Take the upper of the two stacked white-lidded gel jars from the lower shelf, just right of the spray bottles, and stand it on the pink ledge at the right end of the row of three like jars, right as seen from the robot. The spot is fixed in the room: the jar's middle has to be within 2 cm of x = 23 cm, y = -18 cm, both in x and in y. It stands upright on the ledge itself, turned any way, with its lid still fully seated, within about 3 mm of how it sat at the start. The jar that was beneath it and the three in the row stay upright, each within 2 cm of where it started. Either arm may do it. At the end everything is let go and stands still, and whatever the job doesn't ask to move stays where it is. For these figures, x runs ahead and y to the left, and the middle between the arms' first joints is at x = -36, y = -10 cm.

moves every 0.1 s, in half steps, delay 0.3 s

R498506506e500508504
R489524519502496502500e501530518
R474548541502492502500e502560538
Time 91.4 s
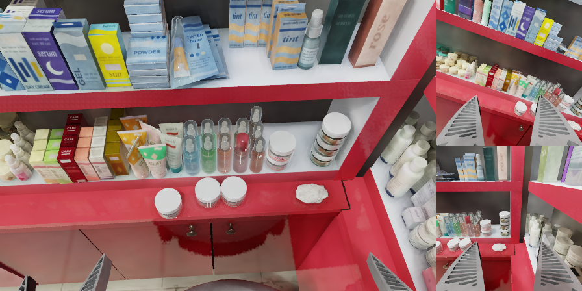C556 R576629288495535594600502504118e561590126 L447631282493536593593469519118e468591120

R461560566504488502500e503586562
R445568589506484504500e504602584
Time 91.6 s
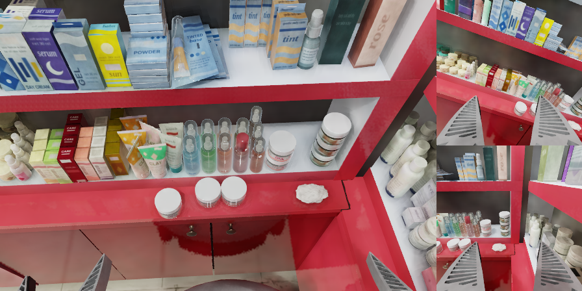C556 R575632290494535594600503505118e561593128 L447631282493536593593469519118e468591120

R434568609506482504500e505608606
R428560625506480502500e504604624
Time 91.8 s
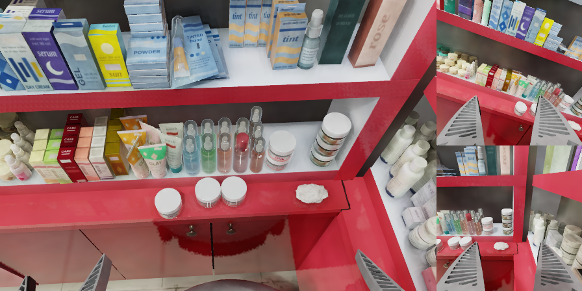C556 R572639295490534593600503509118e561601133 L447631282493536593593469519118e468591120

R425548634506478500500e503594636
R427534636506480498500e503578640
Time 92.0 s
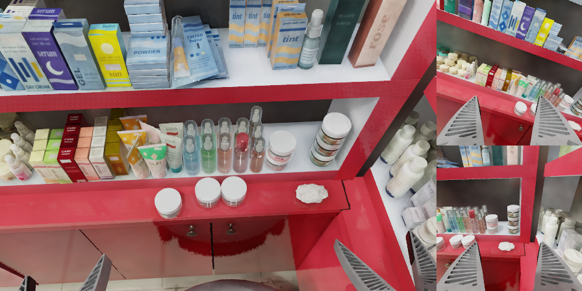C556 R565647305484533593599505515118e561611143 L447631282493536593593469519118e468591120

R433518629506482498500e501560634
R444506613506484498500e502542618
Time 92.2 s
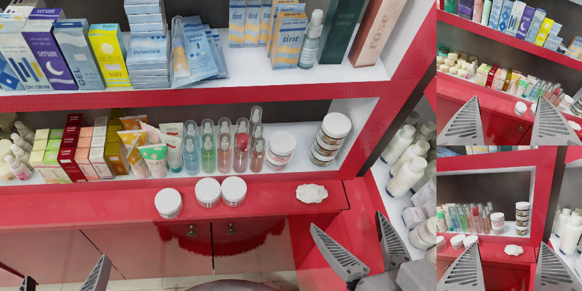C556 R558654317477532592597505523118e562620155 L447631282493536593593469519118e468591120

R458498588504486496500e501528594
R473494555502492496500e501514560
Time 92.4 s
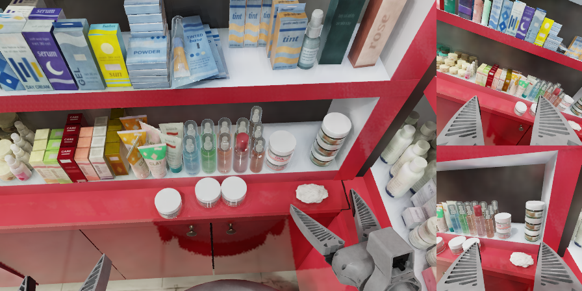C556 R551657330471531591596504529118e562626168 L447631282493536593593469519118e468591120

R487494525e501506526
R496498508
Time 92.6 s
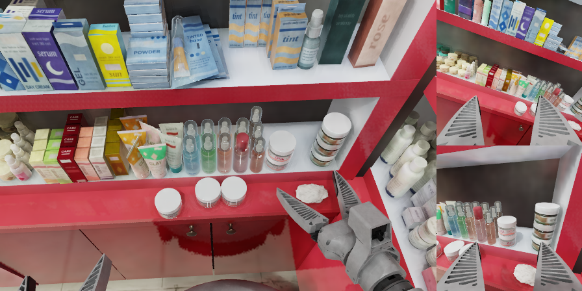C556 R547658339467530589594502534118e562629177 L447631282493536593593469519118e468591120

hold
hold
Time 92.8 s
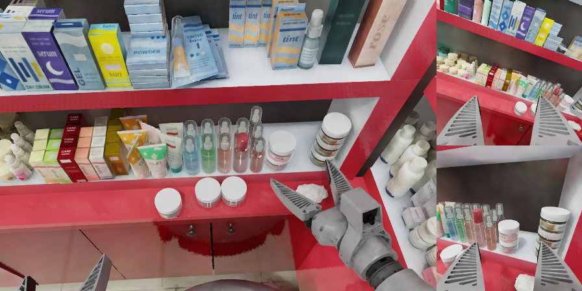C556 R545657342466530589594502535118e562630181 L447631282493536593593469519118e468591120

hold
R495506518500488500460
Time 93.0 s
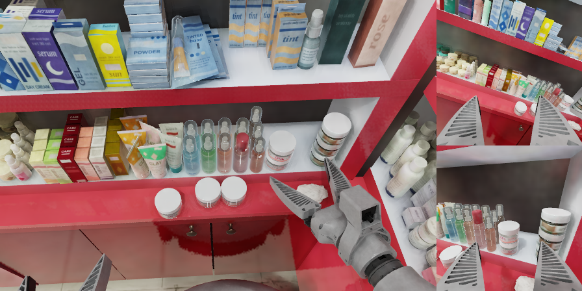C556 R545657342466530589594502535118e562630181 L447631282493536593593469519118e468591120

R492512534500478500460
R500506548502476500469
R497502550504476500493
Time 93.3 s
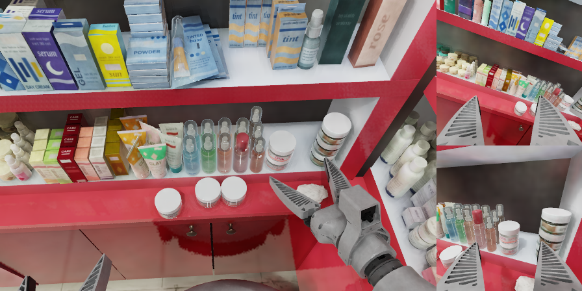C556 R544658342463531588592502538098e564631184 L447631282493536593593469519118e468591120

R500498540504482500500
R500496532502490500500
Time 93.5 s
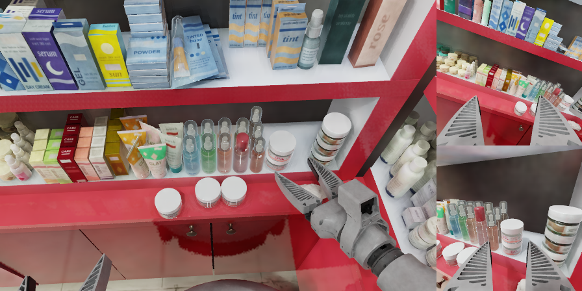C556 R543660347455531584588503547071e568632191 L447631282493536593593469519118e468591120

R497498528502494500500
R495498524502494500500
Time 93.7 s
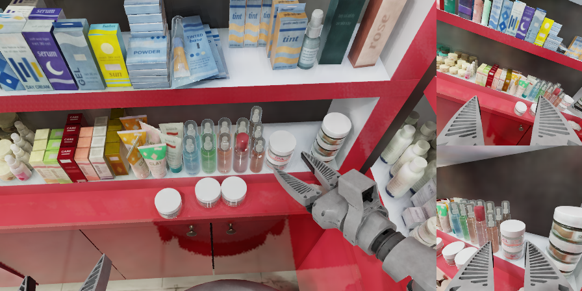C556 R542661351449530580585502553067e571632197 L447631282493536593593469519118e468591120

R491498518
R493496512
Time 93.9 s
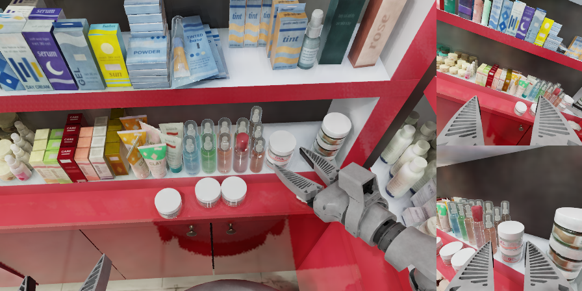C556 R543662353448530580584502554067e573632201 L447631282493536593593469519118e468591120

R492496508
R490498507
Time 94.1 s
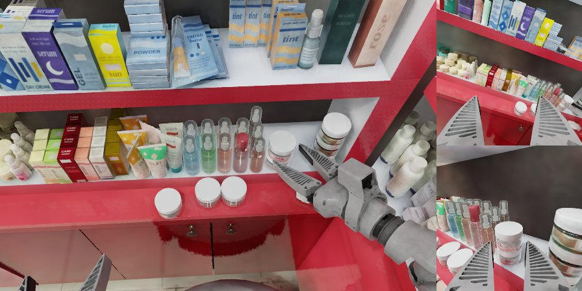C556 R542662355447530579583502556067e573632203 L447631282493536593593469519118e468591120

R490498509
R491498512500498500500
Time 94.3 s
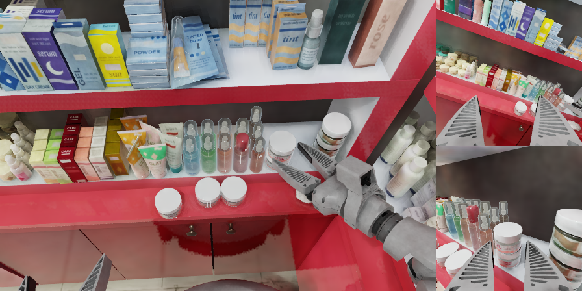C556 R542662356446530579583502556067e573632204 L447631282493536593593469519118e468591120

R494498510
R496498504
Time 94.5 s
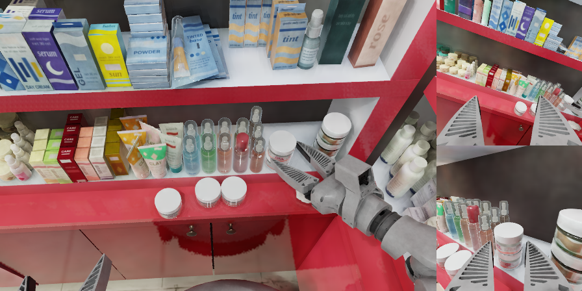C556 R541662357446530579583502556067e573632205 L447631282493536593593469519118e468591120

hold
hold
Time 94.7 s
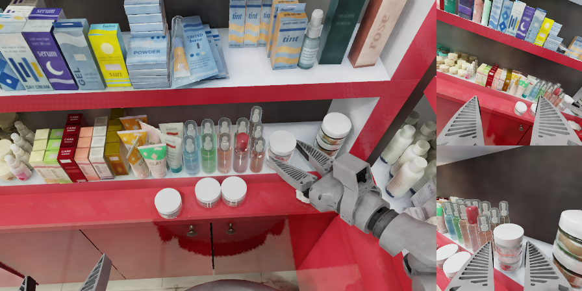C556 R540662358446530578583502556067e573632206 L447631282493536593593469519118e468591120

hold
R498500500502498500495
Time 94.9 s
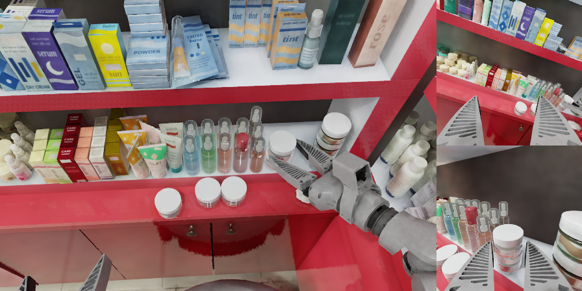C556 R540662358446530578582502557067e573631206 L447631282493536593593469519118e468591120

R498500500502500500495
R500498500500500500490
R500498500500500502490
R500500498500500502490
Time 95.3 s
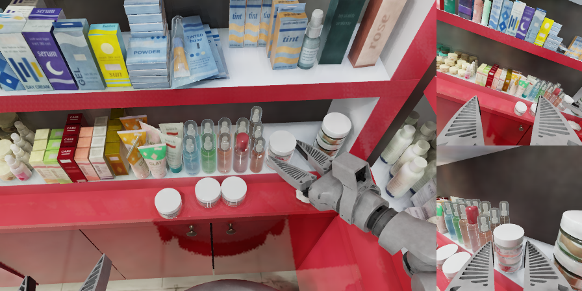C556 R540662358445530578582501557063e573631206 L447631282493536593593469519118e468591120

R500500500500500500490
R500500500500500500495
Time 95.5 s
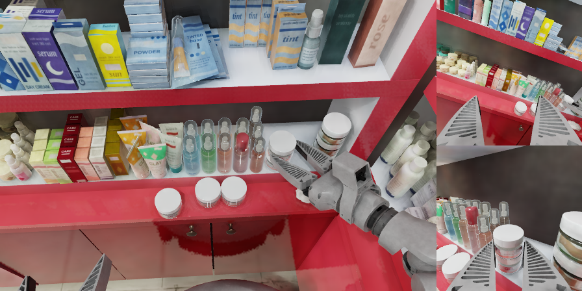C556 R540662358445530578582501557056e573631206 L447631282493536593593469519118e468591120

R500500500500500500495
R502490496500500500495
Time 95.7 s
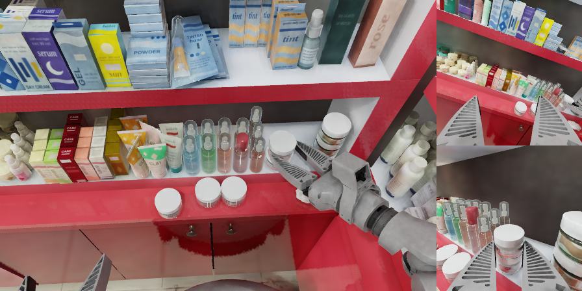C556 R540662358445530578582501557055e573631206 L447631282493536593593469519118e468591120

R504480494500500500505
R505478480
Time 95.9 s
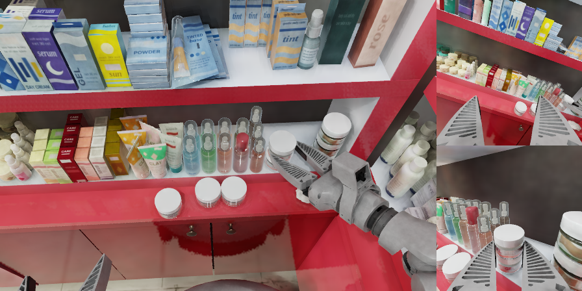C556 R540662358445530578582501557055e573631206 L447631282493536593593469519118e468591120

R508482468
R501494448500504500500
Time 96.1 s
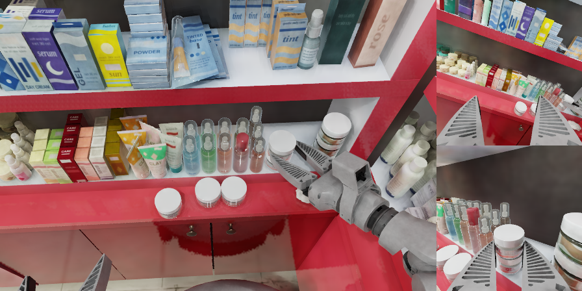C556 R539660357445530578582502557055e573632205 L447631282493536593593469519118e468591120

R495504438500508500500
R487522433498510500500
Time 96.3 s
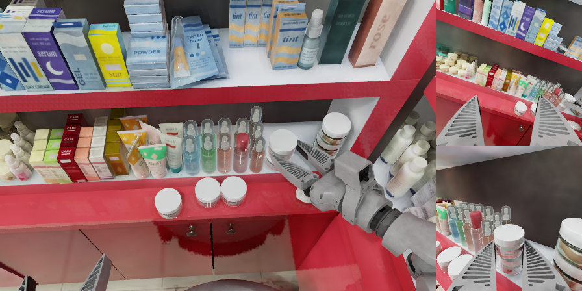C556 R540658354445530578582501557055e573632202 L447631282493536593593469519118e468591120

R477532433498508500500
R482522457
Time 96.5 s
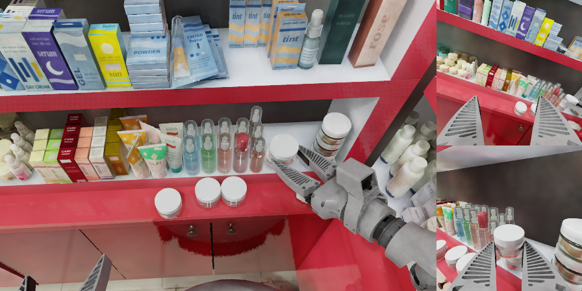C556 R539657349447529580583501555055e572632196 L447631282493536593593469519118e468591120

R481534475500506500500
R473550483500508500500
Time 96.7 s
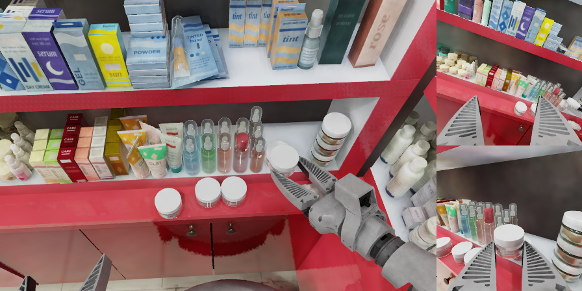C556 R537660342449530581585502553055e570632189 L447631282493536593593469519118e468591120

R477540485
R488538493
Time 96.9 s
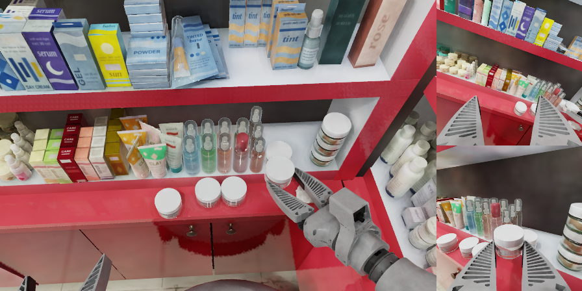C556 R536663340451530582586501551055e568631185 L447631282493536593593469519118e468591120

R488542497502504498500
R488538497
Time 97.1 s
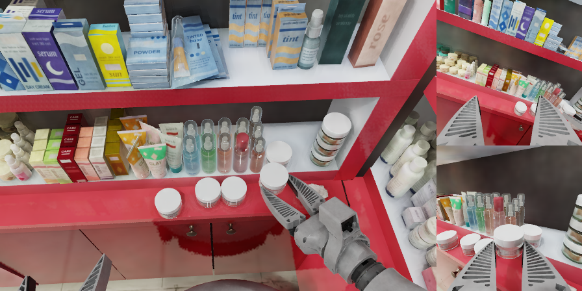C556 R533668338452530582587503550055e566631183 L447631282493536593593469519118e468591120

R492530502
R496528504
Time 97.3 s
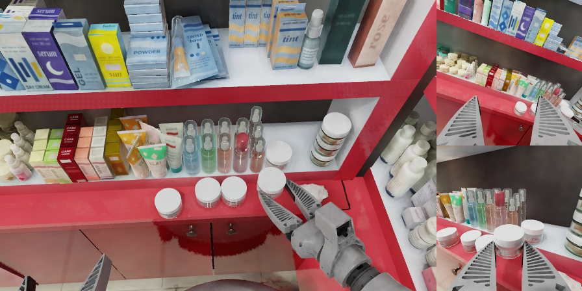C556 R532672338453530583587502548055e565631182 L447631282493536593593469519118e468591120

R496522506
R496516506
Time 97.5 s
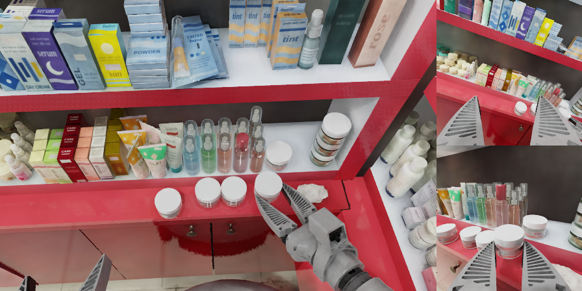C556 R531676337454530583588502548055e564631183 L447631282493536593593469519118e468591120

R498508506
R498504506
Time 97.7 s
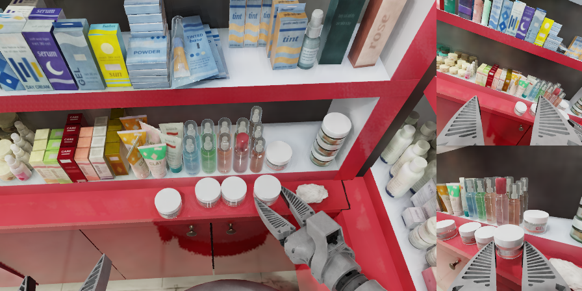C556 R531679338454530583588502548055e564631183 L447631282493536593593469519118e468591120

R498506506
R498508504
